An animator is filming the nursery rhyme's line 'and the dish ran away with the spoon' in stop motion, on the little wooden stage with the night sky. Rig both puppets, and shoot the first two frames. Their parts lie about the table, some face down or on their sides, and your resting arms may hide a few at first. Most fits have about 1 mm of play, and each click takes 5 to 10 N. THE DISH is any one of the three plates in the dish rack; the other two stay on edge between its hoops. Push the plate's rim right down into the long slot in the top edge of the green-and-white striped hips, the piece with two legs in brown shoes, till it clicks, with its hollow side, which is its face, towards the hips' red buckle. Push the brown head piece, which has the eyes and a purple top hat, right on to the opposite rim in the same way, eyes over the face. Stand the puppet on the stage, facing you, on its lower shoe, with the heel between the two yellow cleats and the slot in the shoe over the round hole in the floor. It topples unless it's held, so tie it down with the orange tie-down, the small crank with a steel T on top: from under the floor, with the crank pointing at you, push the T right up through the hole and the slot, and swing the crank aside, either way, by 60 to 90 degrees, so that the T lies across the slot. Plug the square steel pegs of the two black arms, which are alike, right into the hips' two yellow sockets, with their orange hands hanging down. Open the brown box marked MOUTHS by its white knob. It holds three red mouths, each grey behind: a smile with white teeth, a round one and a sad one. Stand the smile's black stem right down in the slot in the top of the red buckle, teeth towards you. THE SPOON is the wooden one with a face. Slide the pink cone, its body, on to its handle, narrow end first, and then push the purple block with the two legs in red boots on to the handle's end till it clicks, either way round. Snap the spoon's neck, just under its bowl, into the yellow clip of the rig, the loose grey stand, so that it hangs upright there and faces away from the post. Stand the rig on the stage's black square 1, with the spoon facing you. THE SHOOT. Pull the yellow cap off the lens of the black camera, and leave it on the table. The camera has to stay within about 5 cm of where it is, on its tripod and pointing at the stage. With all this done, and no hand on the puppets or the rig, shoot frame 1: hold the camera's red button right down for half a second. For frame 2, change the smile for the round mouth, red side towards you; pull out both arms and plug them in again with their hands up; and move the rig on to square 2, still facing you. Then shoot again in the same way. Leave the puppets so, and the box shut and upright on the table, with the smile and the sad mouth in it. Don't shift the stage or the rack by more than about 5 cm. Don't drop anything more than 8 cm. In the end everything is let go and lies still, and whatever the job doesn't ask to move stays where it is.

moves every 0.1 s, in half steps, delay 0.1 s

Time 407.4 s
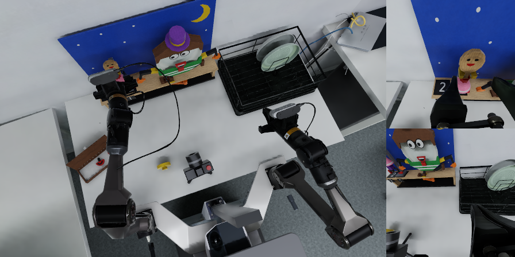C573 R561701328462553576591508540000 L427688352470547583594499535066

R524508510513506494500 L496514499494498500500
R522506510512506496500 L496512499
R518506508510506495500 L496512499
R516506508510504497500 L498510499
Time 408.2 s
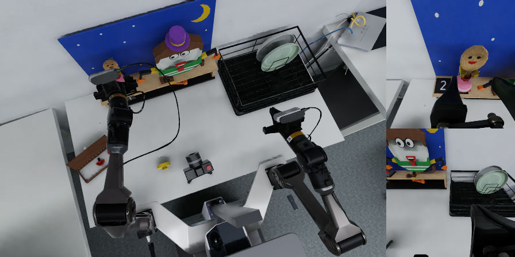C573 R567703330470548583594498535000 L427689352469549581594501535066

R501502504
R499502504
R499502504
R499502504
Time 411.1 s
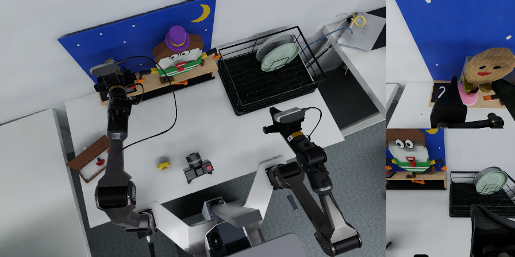C573 R567703330470546583594499535000 L423696362469550581594501535066

hold
hold
hold
hold
L500500500501500498460
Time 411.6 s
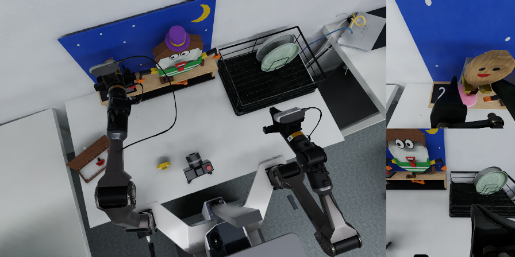C573 R567703330470546583594499535000 L423695362469549581594501535066

L500500500501500498460
L500502500500500500460
L500502500500500500460
L502500501500500500460
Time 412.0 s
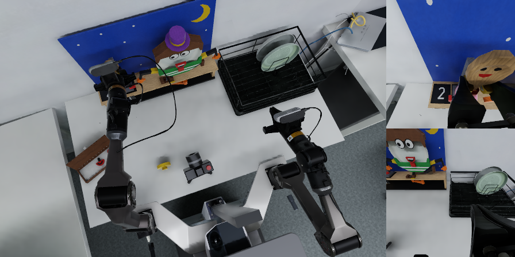C573 R567703330470546583594499535000 L423695362469549581594500535041

L502500501500500500460
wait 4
L497472480
L494442458
L487422423
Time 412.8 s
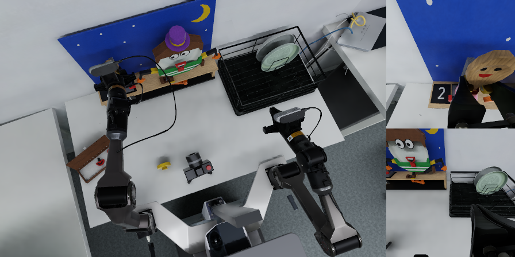C573 R567703330470546583594499535000 L423695361470551581594500535041

L478404393500498500490
L451410415506500502490
L431426450508504503490
L441446481509506503490
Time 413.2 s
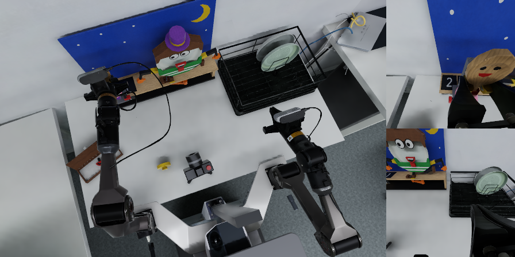C573 R567703330470546583594499535000 L418688349470555578593500536041

L454470511511504504490
L468482531511502504490
L473486541514502503490
L475478540516502503490
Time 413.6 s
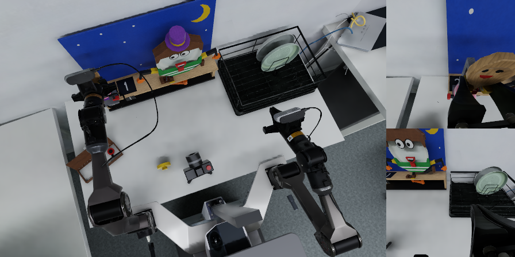C573 R567703330470546583594499535000 L410691349471557577594501535041

L482462528518502504490
L486458521519502507490
L490460516519502507490
L491466514518500504490
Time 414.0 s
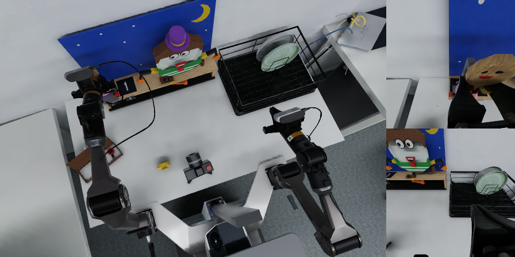C573 R567703330470546583594499535000 L407694353471557577594501534041

L492470512516500503490
L494474511514500503490
L494478511514500503490
L494482511512500502490
